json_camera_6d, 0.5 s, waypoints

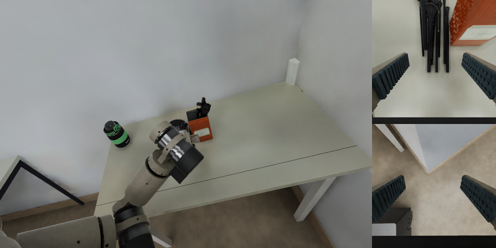R 662 537 434, 44 32 84, 83 20 -51, 76. L -10 81 706, 15 20 97, 96 -25 -10, 74. Base. Head 32 50. Camera 624, -25 -67 -70
{"right": {"position": [0.662, 0.537, 0.434], "rotation": [0.330, -0.927, 0.181, 0.835, 0.197, -0.514], "gripper": 0.076}, "left": {"position": [-0.010, 0.081, 0.706], "rotation": [-0.226, -0.947, 0.229, 0.963, -0.253, -0.095], "gripper": 0.074}, "base": [0.000, 0.000, 0.000], "head": [0.560, 0.870]}

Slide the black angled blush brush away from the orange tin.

{"right": {"position": [0.662, 0.537, 0.434], "rotation": [0.330, -0.926, 0.181, 0.835, 0.197, -0.514], "gripper": 0.076}, "left": {"position": [-0.009, 0.124, 0.706], "rotation": [-0.124, -0.774, 0.621, 0.965, -0.241, -0.106], "gripper": 0.019}, "base": [0.000, 0.000, 0.001], "head": [0.557, 0.870]}
